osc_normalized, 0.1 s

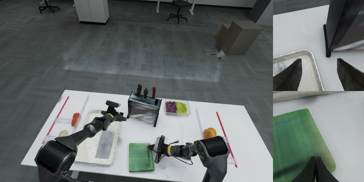R 241 -70 36, 26 78 -56, 95 -30 1, 0. L 404 146 155, 72 -24 -65, -27 -96 6, 49. Camera -57 24 897, 66 2 -75, 6 -100 3

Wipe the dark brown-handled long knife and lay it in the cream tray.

[0.000, 0.000, 0.000, 0.000, 0.000, -0.008, 1.00, 0.017, -0.088, 0.089, -0.006, -0.163, -0.001, 0.03]
